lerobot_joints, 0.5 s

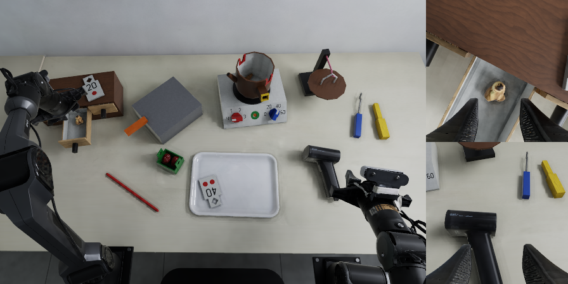R joints 3 39 -18 -1 23 2, 225 -325 176, 78 -7 -62, -10 -100 0, 45. L joints 20 114 -87 -2 53 -14, 418 472 116, 26 10 -96, 61 -79 8, 38. Camera 0 -1 855, 41 5 -91, 5 -100 -3
{"right_j1.pos": 3.3, "right_j2.pos": 39.2, "right_j3.pos": -18.1, "right_j4.pos": -1.4, "right_j5.pos": 22.5, "right_j6.pos": 2.0, "right_grip.pos": 46, "left_j1.pos": 19.6, "left_j2.pos": 114.3, "left_j3.pos": -87.2, "left_j4.pos": -1.8, "left_j5.pos": 52.8, "left_j6.pos": -14.2, "left_grip.pos": 38}

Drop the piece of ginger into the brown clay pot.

{"right_j1.pos": 3.3, "right_j2.pos": 39.2, "right_j3.pos": -18.1, "right_j4.pos": -1.4, "right_j5.pos": 22.5, "right_j6.pos": 2.0, "right_grip.pos": 47, "left_j1.pos": 19.8, "left_j2.pos": 115.3, "left_j3.pos": -85.5, "left_j4.pos": -2.1, "left_j5.pos": 50.4, "left_j6.pos": -15.3, "left_grip.pos": 39}
